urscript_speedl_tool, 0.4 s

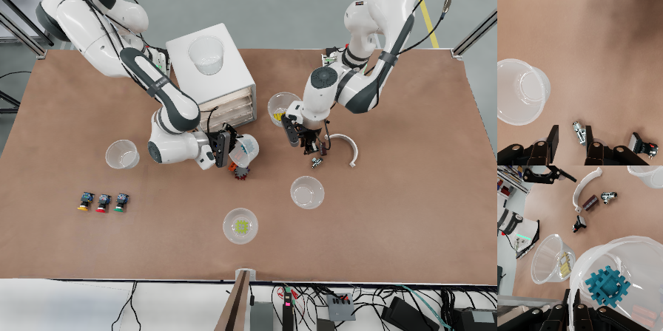R -53 843 394, 68 60 41, -14 66 -73, 7. L 206 852 348, 5 98 -17, -26 18 95, 34. Camera 1050, -2 95 31, 100 2 0

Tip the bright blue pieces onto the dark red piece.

speedl(in_tool([0.045, 0.039, 0.063, 0.55, 0.16, 0.29]), a=5) # right
rq_move(237) # right
speedl(in_tool([0.000, 0.000, 0.000, 0.00, 0.00, 0.00]), a=5) # left
rq_move(157) # left
